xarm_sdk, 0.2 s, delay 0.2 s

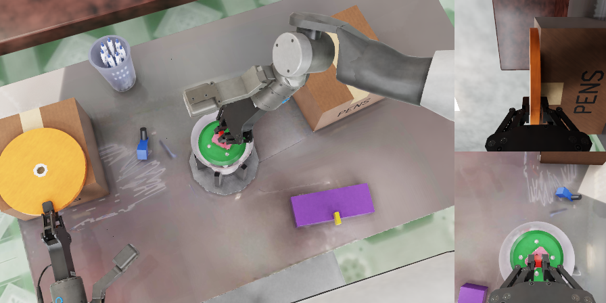R 390 -29 185, -2 51 -86, 100 4 0, 11. L 375 314 124, 100 -1 0, 0 0 -100, 16. Camera 117 51 1045, 27 -9 -96, -32 -95 0
right.set_servo_cartesian([389.7, -29.4, 185.2, 179.9, -30.5, 92.3])
right.set_gripper_position(123)
left.set_servo_cartesian([375.0, 313.6, 123.8, -89.9, 0.2, -90.8])
left.set_gripper_position(184)

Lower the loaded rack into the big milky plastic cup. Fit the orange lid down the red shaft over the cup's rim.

right.set_servo_cartesian([390.0, -31.1, 185.0, 180.0, -30.1, 92.2])
right.set_gripper_position(278)
left.set_servo_cartesian([375.0, 313.5, 123.8, -89.9, 0.2, -90.8])
left.set_gripper_position(0)
